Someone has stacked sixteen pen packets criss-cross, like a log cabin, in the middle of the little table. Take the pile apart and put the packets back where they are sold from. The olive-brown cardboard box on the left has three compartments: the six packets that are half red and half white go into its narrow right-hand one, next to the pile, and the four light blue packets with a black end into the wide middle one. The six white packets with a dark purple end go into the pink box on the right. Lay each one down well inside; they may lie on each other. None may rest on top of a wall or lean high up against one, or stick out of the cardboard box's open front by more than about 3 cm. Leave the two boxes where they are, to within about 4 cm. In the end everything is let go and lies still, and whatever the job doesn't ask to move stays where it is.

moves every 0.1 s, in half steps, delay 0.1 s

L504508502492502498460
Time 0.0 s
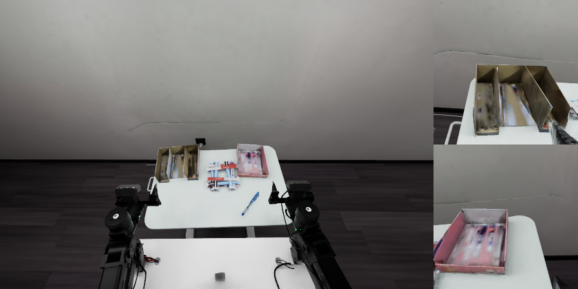C550 R564669339492522597599512505088 L420662333504516599600491498088

L508514504486504495460
L525522516476512493460
L545524527470522492478
L562522538468530494491
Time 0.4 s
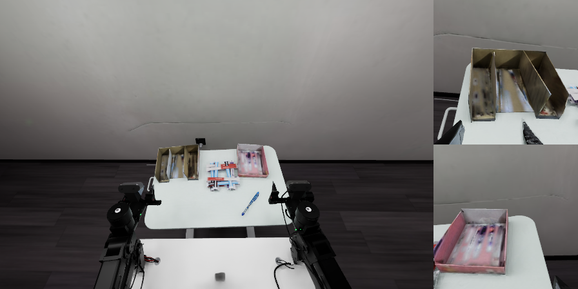C550 R564669339492522597599512505088 L422667335508530595599488495039

L570516544472534498500
L577516551474538502500
L583520553476540505500
L595522560475546509500
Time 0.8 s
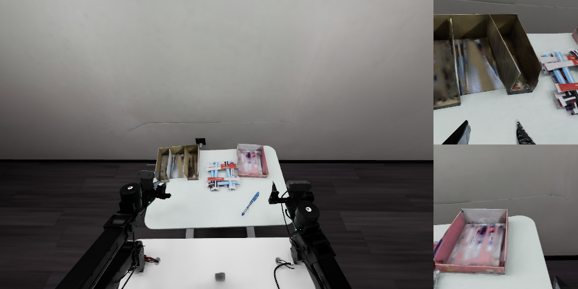C550 R564669339492522597599512505088 L437674344530553579595483474034

L603528562473550512500
L610532567475554519500
L612540563473556522500
L611544561476558527500
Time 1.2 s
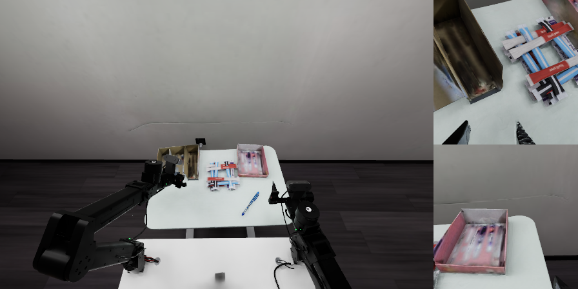C550 R564669339492522597599512505088 L454679356545567559586485451034

L609544557478560529500
L601542548482558529500
L594540542484556527500
L582538537488554527500
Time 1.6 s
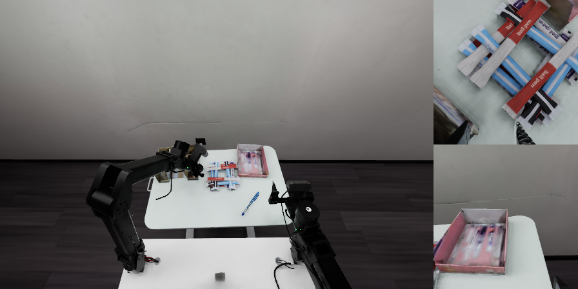C550 R564669339492522597599512505088 L475686369548581532565491425034

L574538532492552528500
L564534528494550528500
L559530526496550526500
L549526519499550524500
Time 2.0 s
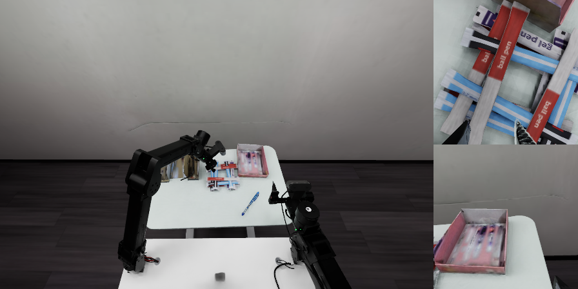C550 R564669339492522597599512505088 L491693380541590513535498406034

L541524512499548522500
L522530501497536516500
L504536492497522512500
L496530492498510506500
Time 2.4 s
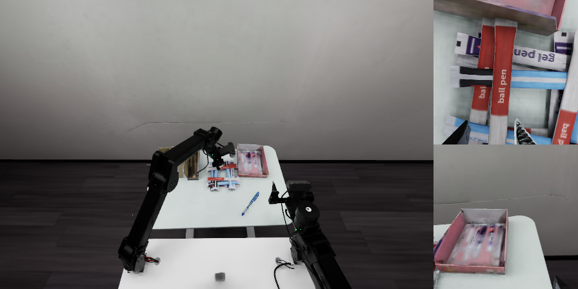C550 R564669339492522597599512505088 L497698382535593505514500401034

L498518494
L502506496
L502502496
hold
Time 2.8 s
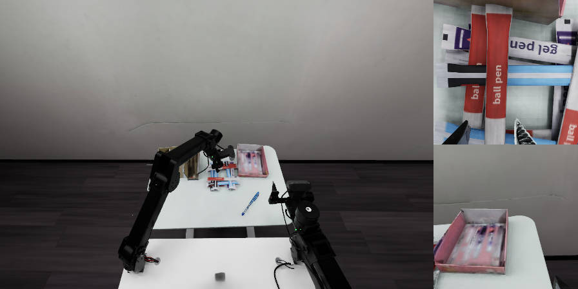C550 R564669339492522597599512505088 L496701382533594504512500401034

hold
hold
L502498496
L502498496
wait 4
L500504500
L500510500500502500500
L500518500
L500526500500502500500
L500526500
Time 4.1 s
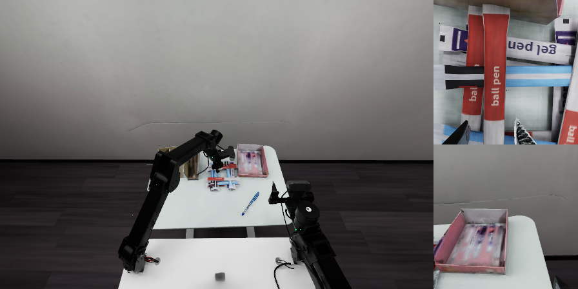C550 R564669339493522597599512505088 L497702381534594504510500401034

L500520502
L502512502
L500508502
L500506502
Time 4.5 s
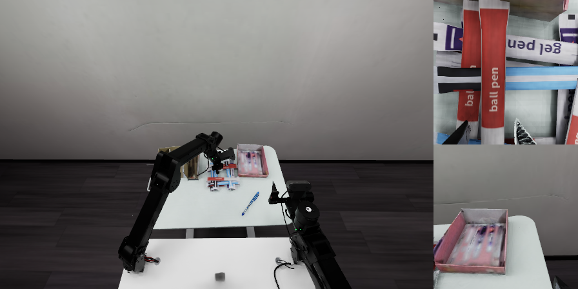C550 R564669339493522597599512505088 L497705381533594504510500401034

L500506500
L500506500
L500506500
L500504500
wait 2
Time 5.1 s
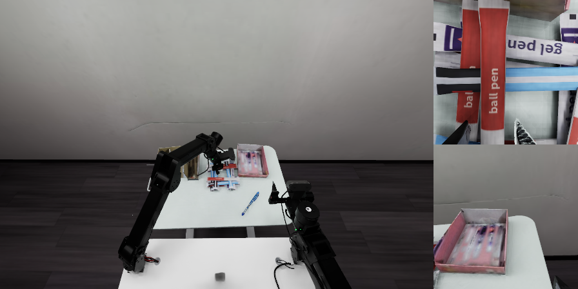C550 R564669339493522597599512505088 L497706381534594503510500400034

hold
hold
L498502500500500500474
L498502500500500500474
L500500502500500500486
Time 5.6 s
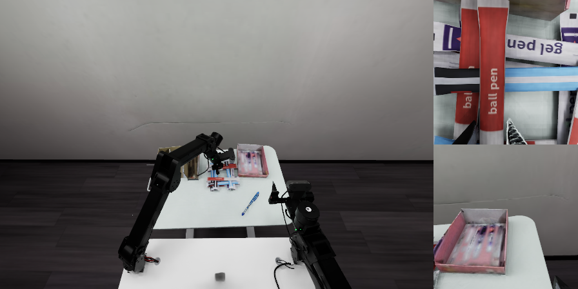C550 R564669339493522597599512505088 L497706381534594503510500400020

L500500502500500500493
L498500502500500500492
L498500500500500500492
L498482500500496500490
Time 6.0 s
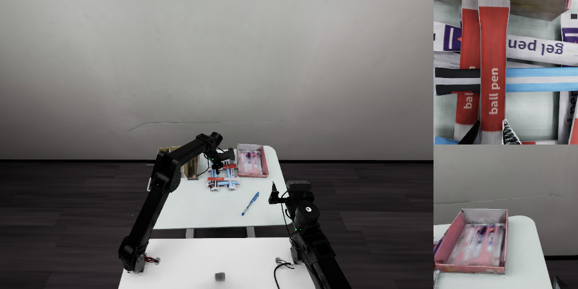C550 R564669339493522597599512505088 L497706381534594503510500401017

L498466500500492502490
L484444499500462502490
L474426502502436500490
L453428507504416498490
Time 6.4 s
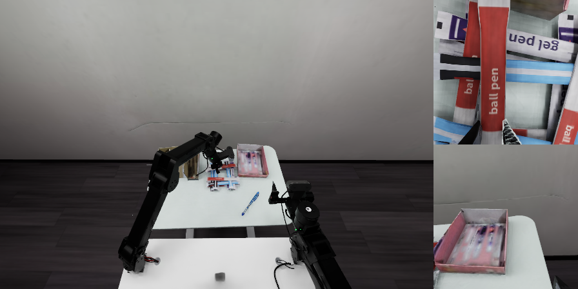C550 R564669339493522597599512505088 L495701380532595506523498403017

L437444510504408500490
L419458511504404500490
L409462513504404500490
L403464512504404500490
